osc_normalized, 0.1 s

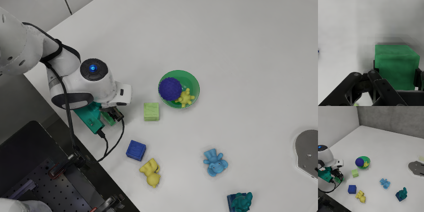R 405 137 42, -2 0 -100, 2 100 0, 48. Camera 280 -245 1082, 24 26 -94, 72 -69 0

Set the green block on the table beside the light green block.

[0.002, 0.000, -0.004, -0.003, -0.001, -0.002, 0.82]
